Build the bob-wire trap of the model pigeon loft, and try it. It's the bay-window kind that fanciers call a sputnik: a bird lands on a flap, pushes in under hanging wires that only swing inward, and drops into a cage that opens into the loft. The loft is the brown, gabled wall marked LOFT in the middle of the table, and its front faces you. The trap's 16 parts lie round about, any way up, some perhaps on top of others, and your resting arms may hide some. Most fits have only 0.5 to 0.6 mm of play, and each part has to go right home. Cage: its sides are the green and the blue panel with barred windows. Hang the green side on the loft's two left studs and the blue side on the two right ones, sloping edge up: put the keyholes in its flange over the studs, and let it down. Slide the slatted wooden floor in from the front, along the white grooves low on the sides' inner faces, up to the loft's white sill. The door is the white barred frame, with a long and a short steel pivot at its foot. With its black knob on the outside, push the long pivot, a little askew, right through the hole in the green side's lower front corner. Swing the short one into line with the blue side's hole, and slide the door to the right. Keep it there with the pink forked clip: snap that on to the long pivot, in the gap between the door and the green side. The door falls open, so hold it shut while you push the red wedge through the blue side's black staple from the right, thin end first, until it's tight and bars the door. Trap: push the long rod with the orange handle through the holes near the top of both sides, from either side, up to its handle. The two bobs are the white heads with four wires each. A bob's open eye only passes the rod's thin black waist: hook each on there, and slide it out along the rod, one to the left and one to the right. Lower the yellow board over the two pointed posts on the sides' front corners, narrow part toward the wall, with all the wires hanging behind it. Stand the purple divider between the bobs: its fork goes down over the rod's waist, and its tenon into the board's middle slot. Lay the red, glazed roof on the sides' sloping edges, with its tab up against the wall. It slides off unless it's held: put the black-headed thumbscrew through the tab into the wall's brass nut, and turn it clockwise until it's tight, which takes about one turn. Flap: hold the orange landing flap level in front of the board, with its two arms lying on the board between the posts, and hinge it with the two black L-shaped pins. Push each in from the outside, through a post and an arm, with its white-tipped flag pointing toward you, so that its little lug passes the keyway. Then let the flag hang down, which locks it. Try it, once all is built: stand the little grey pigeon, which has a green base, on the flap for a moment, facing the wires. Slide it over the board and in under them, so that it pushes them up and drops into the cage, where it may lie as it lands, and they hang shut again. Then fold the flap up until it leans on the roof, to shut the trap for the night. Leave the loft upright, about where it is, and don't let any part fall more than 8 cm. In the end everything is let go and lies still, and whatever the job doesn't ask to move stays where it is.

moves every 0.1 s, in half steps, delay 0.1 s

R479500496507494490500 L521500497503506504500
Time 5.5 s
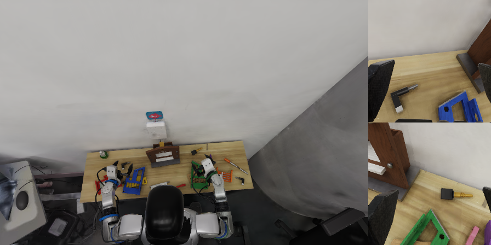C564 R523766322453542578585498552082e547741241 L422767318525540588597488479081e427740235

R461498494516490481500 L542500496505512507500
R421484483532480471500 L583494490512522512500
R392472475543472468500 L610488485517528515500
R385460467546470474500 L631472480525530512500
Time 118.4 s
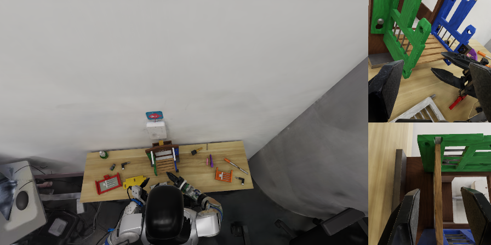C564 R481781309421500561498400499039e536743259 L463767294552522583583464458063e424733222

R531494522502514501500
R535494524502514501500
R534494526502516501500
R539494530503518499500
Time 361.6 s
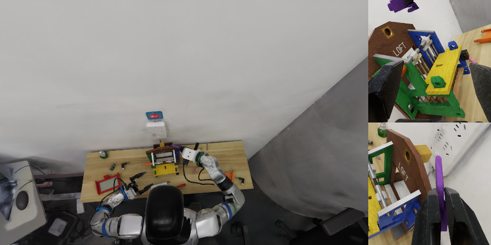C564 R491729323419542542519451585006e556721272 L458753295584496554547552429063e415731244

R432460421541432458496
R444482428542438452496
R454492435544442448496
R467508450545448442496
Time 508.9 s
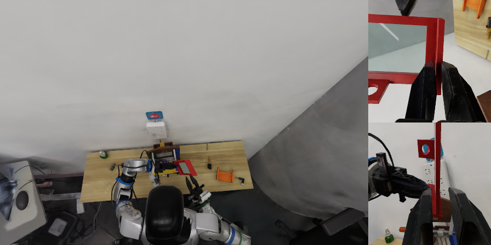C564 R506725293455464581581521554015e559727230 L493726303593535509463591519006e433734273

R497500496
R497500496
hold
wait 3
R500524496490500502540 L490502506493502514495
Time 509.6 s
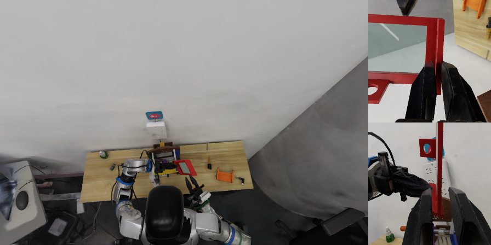C564 R506725292454464581581520555015e559728230 L493726303593535509463591519006e432732275

R499546493480502504540 L479504514485502526495
R497584510473506509536 L459512524471498548495
R495608529471508514517 L445518531460492563495
R493608555474504521506 L427528535456480574495
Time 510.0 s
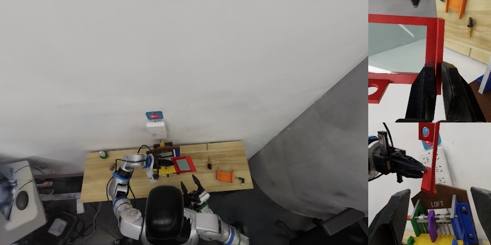C564 R504738294457472586580532550064e555732232 L486726309577563506436577507006e428720280

R494598566479500523500 L421538532457474577495e488410528
R496570563488494525500 L412552530464472582495e490410520
R497554550489492521500 L404564526468474587495
R504532529494496513500 L415572514475484581495
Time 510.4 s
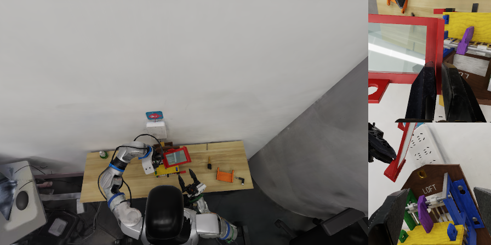C564 R502748303457471586573545552064e549739239 L474731314543590501411543487006e427706285

R505516513495500506500 L420572507481492578495
R504506504 L437556505489500559495
R502502505 L452544503492502547495
R500500504 L472524502496502525495
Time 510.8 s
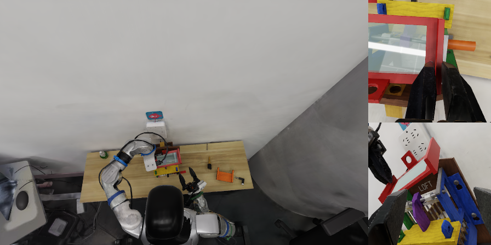C564 R502750304457472586572548551064e548740241 L463741315505600493401504483006e431698288

R500500504 L483510503500500513495
L490502506
L495498506
L495498506
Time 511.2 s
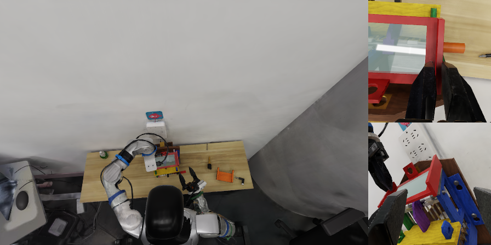C564 R502750305457472586571548551064e548740241 L463742314503600492401501484006e432697288

L495498506
L496498507
L497498505
L498498504
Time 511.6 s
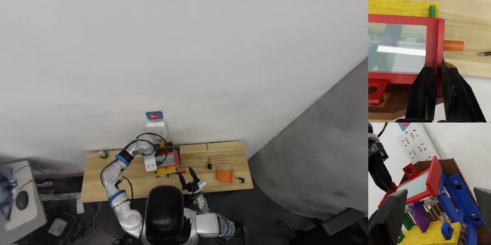C564 R502750305458472586572548551064e548740241 L462742315501600493401500483006e432697288

hold
hold
L500502504
L499504511
L497506514
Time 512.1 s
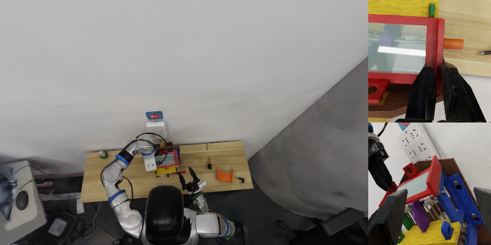C564 R502750305458472586572548551064e548740241 L462743316501600494401500484006e432697289

L497506514
L496504509e508486502
L496504503e504486500
L499504497
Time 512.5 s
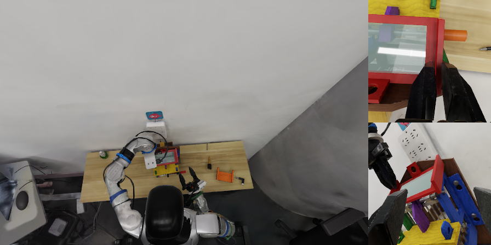C564 R502750305458472586572548551064e548740241 L461743318501600495401500484006e434697289

L498506495
L499504497
hold
hold
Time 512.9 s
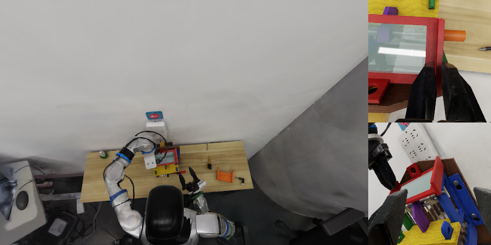C564 R502750305458472586572548551064e548740241 L461743318501600494401500484006e434696289

hold
hold
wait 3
L499500502
L500502504
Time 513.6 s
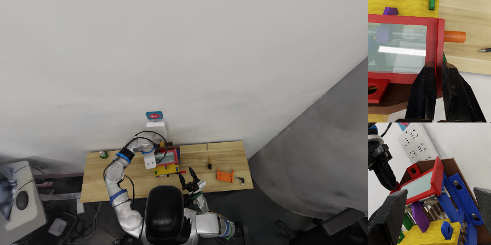C564 R502750305458472586572548551064e548740241 L461743318501600494401500483006e435696290

L499504506
L499506506e512484504
L499506506e512480504
L498502504
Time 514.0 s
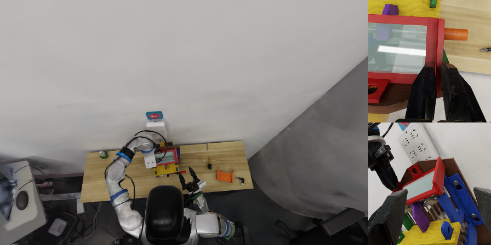C564 R502750305458472586572548551064e548740241 L461744319502600494401501484006e436695290

L497504501
hold
hold
hold
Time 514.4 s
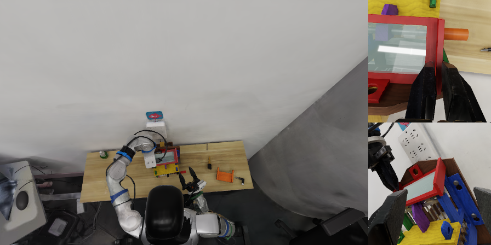C564 R502750305458472586572548551064e548740242 L461744319502600493401501484006e436694290

R506506501504496487486
R511510501507492472486
R521518504515486447492
R522522504522478428500
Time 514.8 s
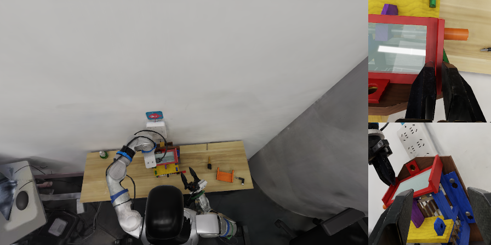C564 R505752305451476584576536555051e551738243 L461744319502600493401501484006e436694290

R526526506527474419500
R530528508528474416500
R531528509529472414500
R532528512531472415500
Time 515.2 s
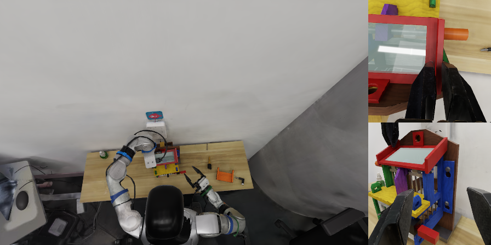C564 R509757306429494570570488570051e559730248 L461744319502600493401501484006e436694290

R536530513531470415500
R539530515533470416500
R543530517531468415500
R548530520531468415500
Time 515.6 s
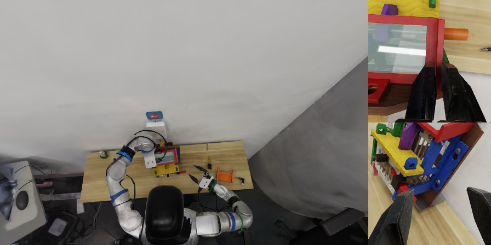C564 R516763308420526554532443575051e564721253 L461744319502600493401501484006e436694290

R548530520530466417500
R550530520530464417500
R554530522530464417500
R558532522528462416500
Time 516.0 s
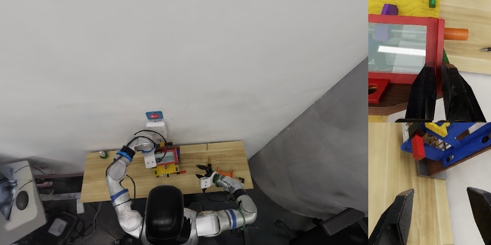C564 R523769309428556541481427566051e566715257 L461744319502600493401501484006e436694290

R558532522526462417500
R563532522524460416500
R564534519520460414500
R564532519519460413500
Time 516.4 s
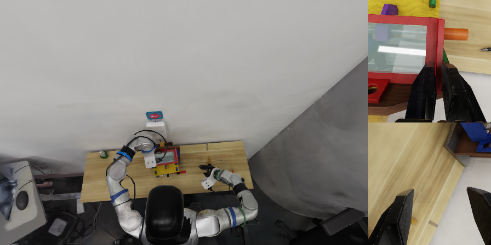C564 R530775311448578534439438549051e566712261 L461744319502600493401501484006e436694290

R563528518518460415500
R559524520518458415500
R548518520516460423500
R539512521515462429500
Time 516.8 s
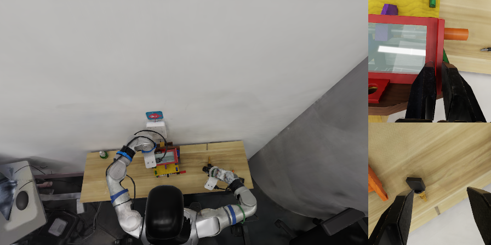C564 R538781312482593532406474523051e565712264 L461744319502600493401501484006e436694290

R530504520514472445500
R522498518512478459500
R518492518510490476500
R512490517508496488500
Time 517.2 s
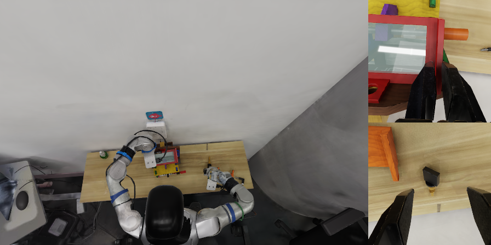C564 R540782313500594535400498506051e563714266 L461744319502600493401501484006e436694290

R508490515504500496500
R506488514
R506490514
R509490513
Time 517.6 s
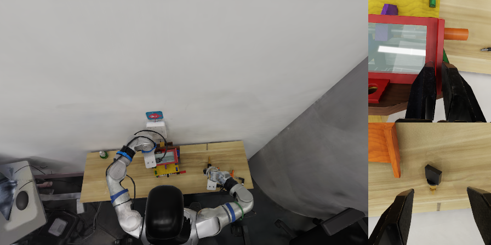C564 R540782313501594535400499506051e563714267 L461744319502600493401501484006e436694290

R507490513
R504492511
R504494506
R503498504
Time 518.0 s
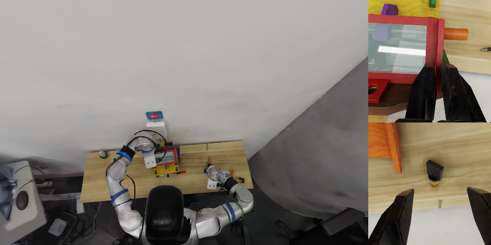C564 R541781314502593536400499507051e563714267 L461744319502600493401501484006e436694290

hold
hold
hold
hold
R503508504503502513484
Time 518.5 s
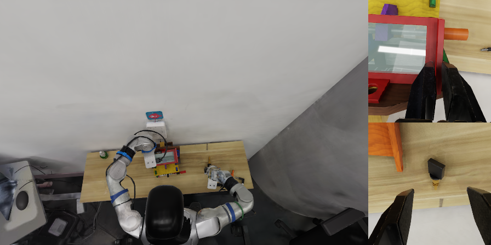C564 R541781315502593537400499507051e563714267 L461744319502600493401501484006e436694290

R504516506503504526484
R511524510504506538491
R514530512505506543500
R516532512504508547500
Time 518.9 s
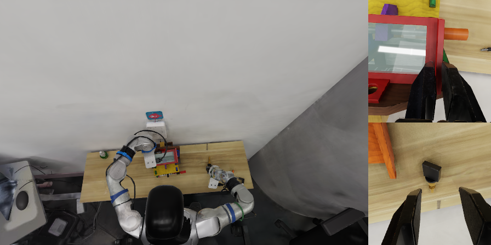C564 R542785317482590539403476510035e563715266 L461744319502600493401501484006e436694290

R512534512505508549500
R515532510502508546500
R521532506503506539500
R512532504498504526500
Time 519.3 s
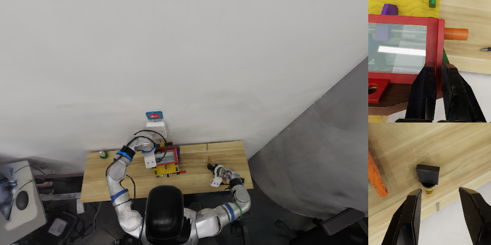C564 R543790320459580543415450513035e559720268 L461744319502600493401501484006e436694290

R508530506499502511500
R498532504
R500532504
R506522501
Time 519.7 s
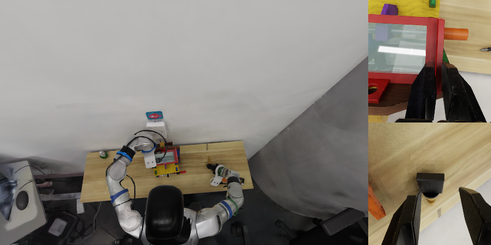C564 R541794322456578543417446513035e555724271 L461744319502600493401501484006e436694290

R506514496
R508506493499500497486
R504506493498500499486
R504506493498498499493
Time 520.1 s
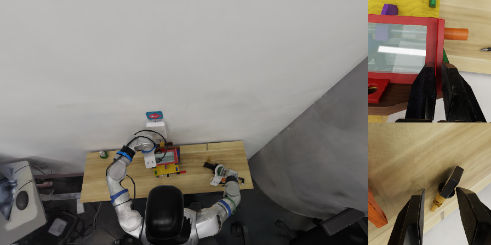C564 R542795322456579544417446513022e553725272 L461744319502600493401501484006e436694290

R506506492
R504506493
R499502497
hold
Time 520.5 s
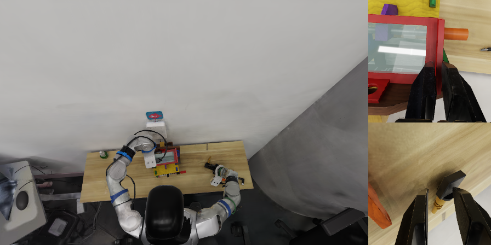C564 R542796321456579543416447513022e553725272 L461744319502600493401501484006e436694290

hold
hold
hold
R498500499499500488500
R498500499498498477500
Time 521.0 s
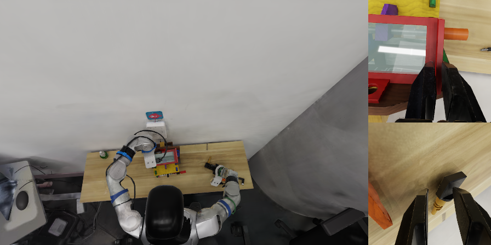C564 R543796321459581542415449513022e554725272 L461744319502600493401501484006e436694290

R496496504501496471500
R495496506499498470500
R494496504499498470500
R498494504498498468500
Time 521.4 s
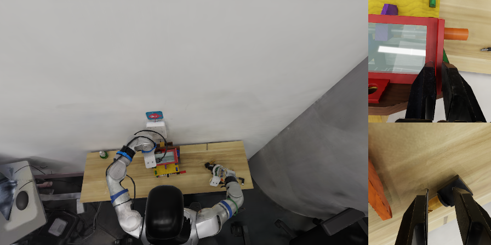C564 R543797320474588539406468510022e556723271 L461744319502600493401501484006e436694290

R498494504500498469500
R498494504500498469500
R498494504500498469500
R499494506499496466500
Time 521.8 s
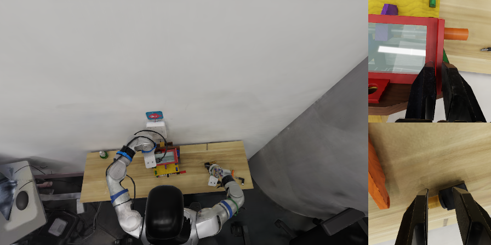C564 R542796320491592537401487509022e556722271 L461744319502600493401501484006e436694290

R496496504500496469500
R496498503499496470500
R499498502500498482500
R498496504502498492500
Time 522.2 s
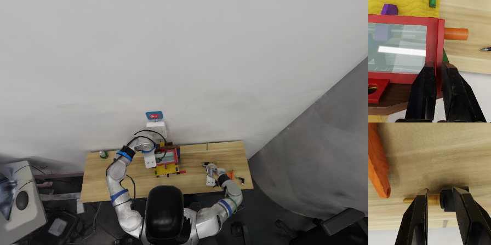C564 R542796321506593536400504507022e555723273 L461744319502600493401501484006e436694290

R498496504501498498513
R496496504502498501513
R498496504502500501507
R496496503
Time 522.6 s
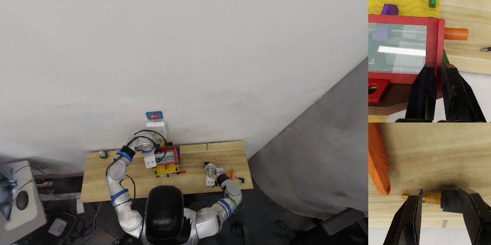C564 R542796321507593536400505506034e554723273 L461744319502600493401501484006e436694290

R496496503
R500498504
hold
hold
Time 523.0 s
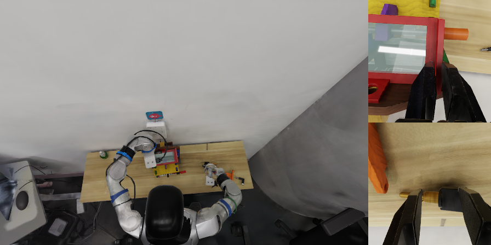C564 R542796321507593537400505506034e554723273 L461744319502600493401501484006e436694290

hold
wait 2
R500504500501500503500
R498506499499500506500
R500510500500500509500
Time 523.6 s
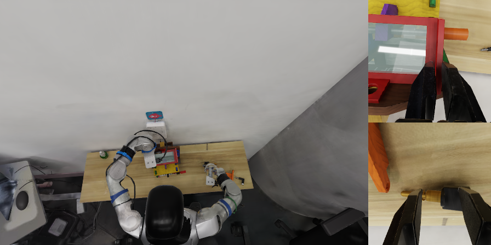C564 R542796322505593538400503506034e554723273 L461744319502600493401501484006e436694290

R499512497500502509500
R500508496
R500506496
R501502498498500499466
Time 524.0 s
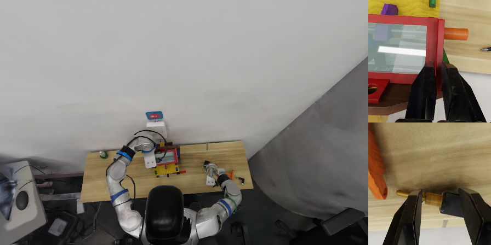C564 R542797321503593538400500507027e554724273 L461744319502600493401501484006e436694290

R501502498498500499466
R499502497498500499480
hold
hold
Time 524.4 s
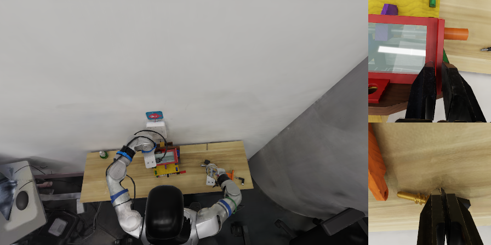C564 R542797321503593537400500507000e554724273 L461744319502600493401501484006e436694290

hold
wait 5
R501500498
R501498498
R501498498500500500540
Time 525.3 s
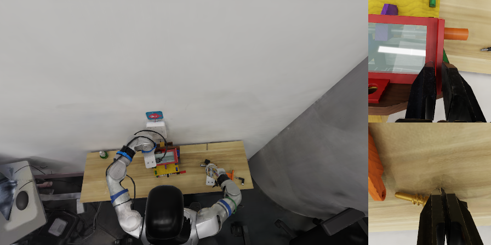C564 R541797321502593537400499507000e554724273 L461744319502600493401501484006e436694290

R504498500500500500540
R505500498500500500532
R504500500500500500513
R504500500
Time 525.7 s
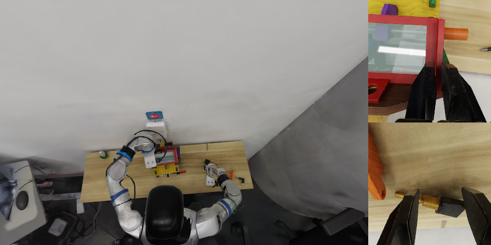C564 R542797321502593537400500507043e554723273 L461744319502600493401501484006e436694290

hold
hold
hold
R499486493
R500470487
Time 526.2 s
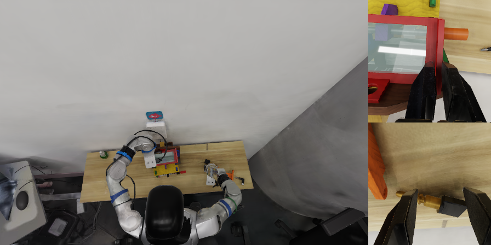C564 R543796321503593538400501506043e556722272 L461744319502600493401501484006e436694290

R498458481
R487452482
R486456484
R481460484
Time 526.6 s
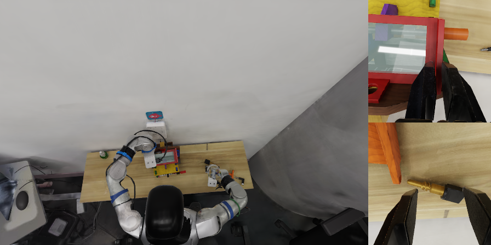C564 R543789318503593538400501506043e559719270 L461744319502600493401501484006e436694290

R485476490
R487488496
R492496498
R496498498
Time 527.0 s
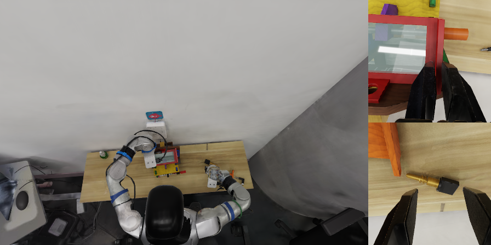C564 R542786317502593538400500506043e561716268 L461744319502600493401501484006e436694290

hold
hold
hold
hold
